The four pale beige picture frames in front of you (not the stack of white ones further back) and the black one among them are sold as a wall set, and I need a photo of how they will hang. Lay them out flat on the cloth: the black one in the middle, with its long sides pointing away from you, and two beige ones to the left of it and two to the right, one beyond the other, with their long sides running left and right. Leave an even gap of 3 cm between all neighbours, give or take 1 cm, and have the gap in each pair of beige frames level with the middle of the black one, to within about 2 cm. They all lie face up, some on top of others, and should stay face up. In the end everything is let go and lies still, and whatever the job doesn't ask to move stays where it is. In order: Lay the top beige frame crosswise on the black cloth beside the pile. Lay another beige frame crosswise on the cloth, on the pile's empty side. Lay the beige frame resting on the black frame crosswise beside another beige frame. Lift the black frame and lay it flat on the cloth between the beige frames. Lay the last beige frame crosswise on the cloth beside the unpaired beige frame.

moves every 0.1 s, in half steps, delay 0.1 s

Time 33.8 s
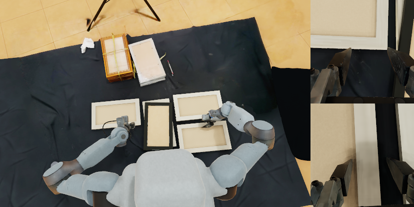C573 R584875321460591486490510599051e626735277 L452845318504591542598489514051e386745228

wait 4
R502492500
R500482500
R500452502
R498426504
R483426507502510500500
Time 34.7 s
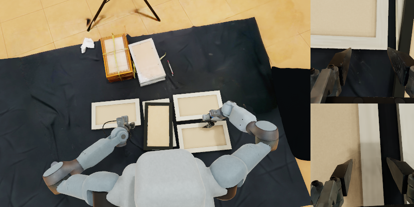C573 R585868320461591486490511599051e630730275 L452845318504591542598489514051e386745228

R465438505502520502500
R442460500500534504500
R432476499502546504500
R421486490500552504500
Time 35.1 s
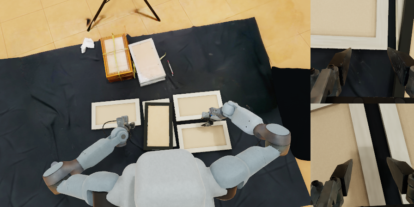C573 R577859323458591497515510598051e635725269 L452845318504591542598489514051e386745228

R419486486498554504500
R417484490500554504500e509516459
R419486488500554504500e507524460
R417486486500556506500
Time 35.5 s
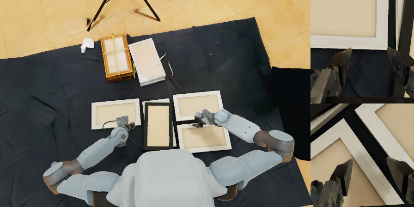C573 R563857322460590515553510584051e637727263 L452845318504591542598489514051e386745228

R419486488500554506500
R415486487500554506500
R415486487500554504500
R413486487500554504500
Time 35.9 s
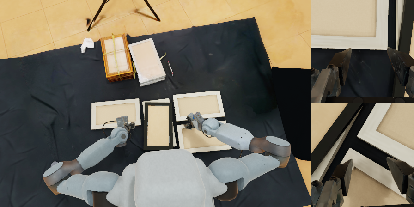C573 R549856321468590531582510556051e635735258 L452845318504591542598489514051e386745228

R413484489500556506500
R417484490500554506500
R418486492500554506500
R428488492500548506500
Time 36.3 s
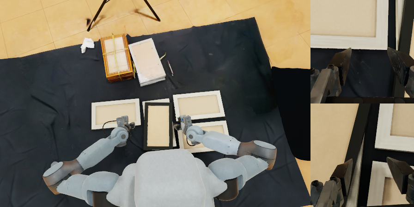C573 R534853320481589542597512519051e626749255 L452845318504591542598489514051e386745228

R440490493500540504500
R466496497500524502500
R478498498498512502500e475526486
Re491512487
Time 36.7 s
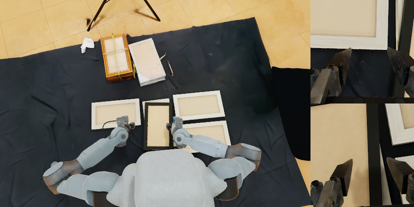C573 R526852319488589544599513500051e617760253 L452845318504591542598489514051e386745228

hold
hold
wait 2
R500510500
R500520500
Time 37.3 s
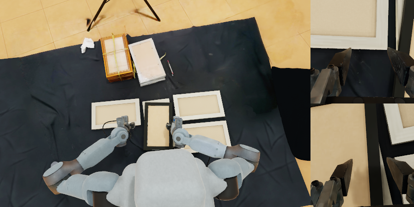C573 R526852319488589544599513499051e615761252 L452845318504591542598489514051e386745228

R500556500
R500584498
R506586494
R506572494
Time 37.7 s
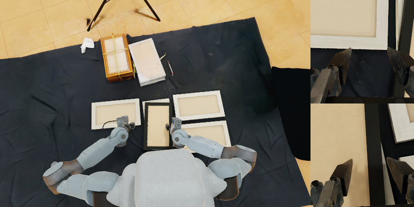C573 R526865319488589544599514499051e612764251 L452845318504591542598489514051e386745228

R504546498e483514489
R502528498e489512487
R502514500
R500508502
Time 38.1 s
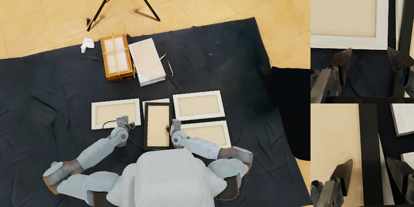C573 R526872319488589544599513499051e609766250 L452845318504591542598489514051e386745228

R498504500502500500460
R498502498500500500460
R504504496500500500460
R502506494498500500468
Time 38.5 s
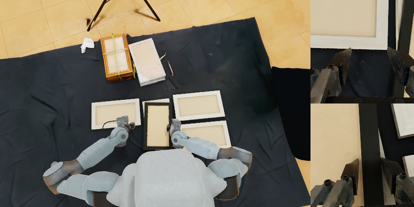C573 R526871320488588545599514499033e609766250 L452845318504591542598489514051e386745228

R502506494498500500468
R502504494498500500468
R504504494
R502504494
R502504494
R502504494
R502504494
R502504494
R502504494
R502504494
R502504494
R502504494
R502504494
R502504494
R502504494
R502498494
R502490494
R508472497
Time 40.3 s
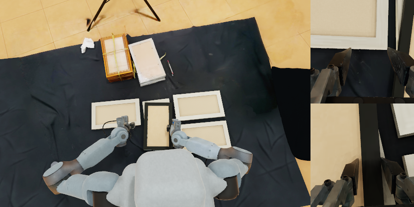C573 R526871319488589544599514499033e610765250 L452845318504591542598489514051e386745228

R510454505
R535456519504498502490
R556468528504496504490
R602482532504496500490 L506502502
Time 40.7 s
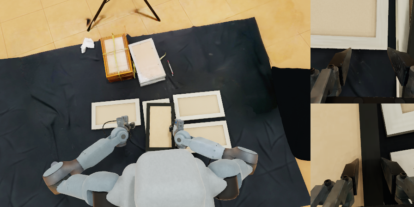C573 R535867318488590542599513501033e617760249 L452845318504591542598489514051e386746228

R620486533504494500490e570436479 L512504503
R630486534504494500490e568432477 L536514505
R634488536504494502490 L558524506
R636488537504494500490 L588534507
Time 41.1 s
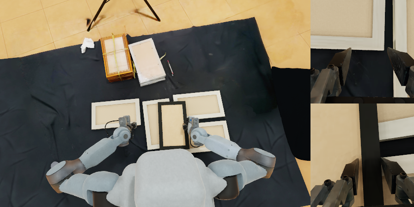C573 R560866322485590542599514506033e630747246 L459848319504591542598489514051e391751230

R638490537504494498490 L598540510
R614490533 L592538507
R596492529502496500490e521464488 L574534508e567554513
R556492524e511482489 L542522505e546534504
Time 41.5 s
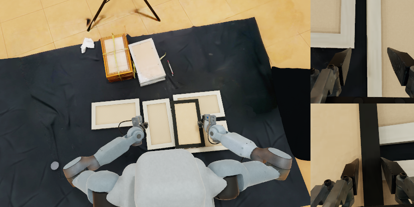C573 R584866326484590541599513509033e638736245 L477854321504590543599489513051e402762235

R529490520 L522514498
R503490516 L500506500
R493490513
R493490513
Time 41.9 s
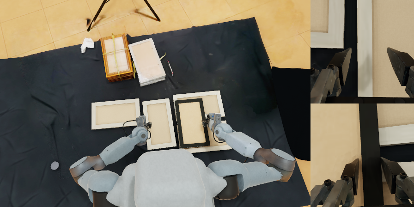C573 R589866327485590541599513509033e639734244 L480856321504591542598489514051e407765235

R493490513
R493490513
R493490513
R493492510
R495494508
R498496506
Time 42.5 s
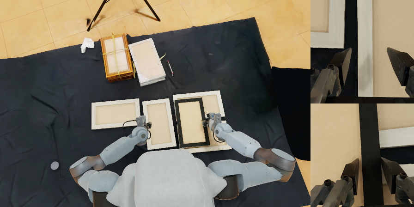C573 R588865328484589542599513510033e639734244 L479856321504591542598489514051e407765235

R500496504
hold
hold
hold
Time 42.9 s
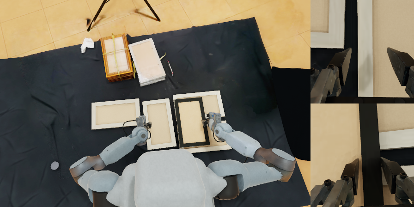C573 R588865329484589542599513510033e639734244 L479856321504591542598489514051e407765235

hold
L500510500
L500520500
L502556498
L504586498
L499588492496500502500
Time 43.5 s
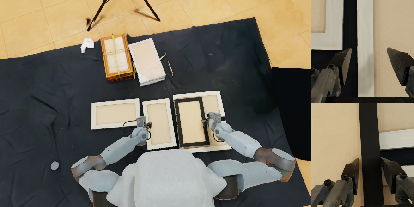C573 R588865329484589542599513510033e639734244 L480865322505590543598489513051e409767235

L496572494
L498544500
L498524502e514510495
L500510504e511506493
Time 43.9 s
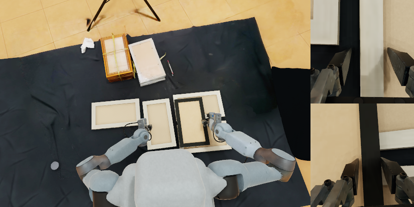C573 R588865329484589542599513510033e639734244 L479875321503591541599490513051e413769236

L504506500
L502502500500500500460
L502500500500500500460
L496502498500500500460
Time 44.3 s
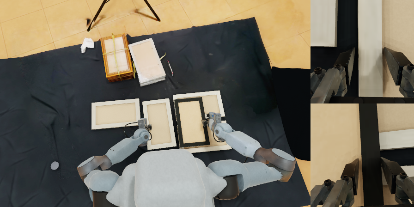C573 R588865329484589542599513510033e639734244 L480875322504591542599490513027e414770235

L498504496498500500473
L498504496498500500473
L498504496498500500473
L498504496
L498504496
L498504496
L498504496
L498504496
L498504496
L498504496
L498504496
L498504496
L498504496
L498504496
L498504496
L498504496
L498496496
L498488496
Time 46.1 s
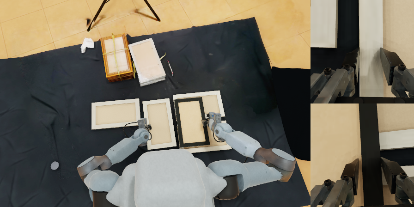C573 R588865329484589542599513510033e639734244 L480875322504591541599490513028e413769235

L494468498
L498446504502504498490
L481448511504518496490
L463462511504530496490
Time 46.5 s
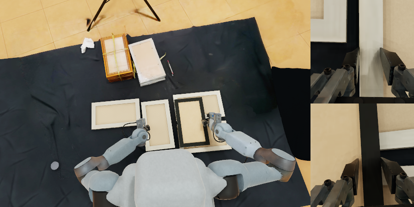C573 R588865329484589542599513510033e639734244 L477870319506592539599489508028e407765235

L427478510504542500490
L415484509504552500490
L411486507504558500490
L409490505502558500490
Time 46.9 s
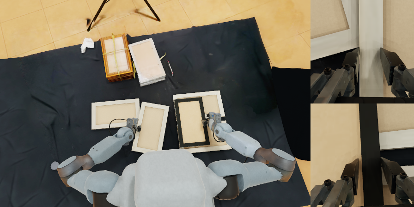C573 R588865329484589542599513510033e639734244 L461869318520591536596490473028e393752236

L416490502502558500490
L418492502502556500490
L424492498502556500490
L428492494502558500490
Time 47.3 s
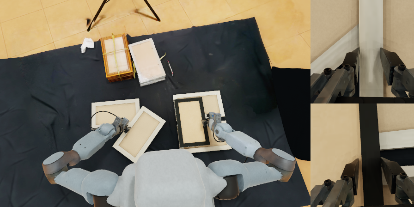C573 R588865329484589542599513510033e639734244 L445868315533591524576489435028e384739241

L431494491502558500490
L435494487502558500490
L437494481502556500490
L438496477500556500490
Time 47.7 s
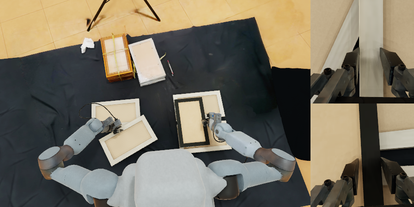C573 R588865329484589542599513510033e639734244 L432868310541591508542489410028e382733246

L448502476500550500490
L459508481502544500490
L481520486502528498490e515520511
L490532495500514498490e519530510
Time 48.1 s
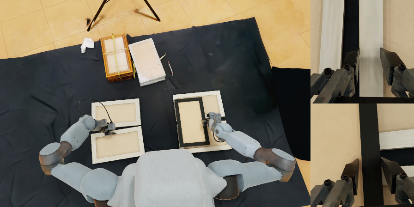C573 R588865329484589542599513510033e639734244 L422870304541591496513490401028e383733249

L502526500
L506516502
L506504504
L508500505
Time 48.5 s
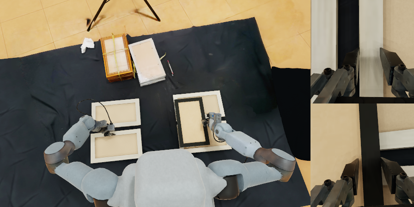C573 R588865329484589542599513510033e639734244 L421875304541591495512489401028e385737250

L510496505
L510496505
L510496505
L510496505
L510496505
L508498503
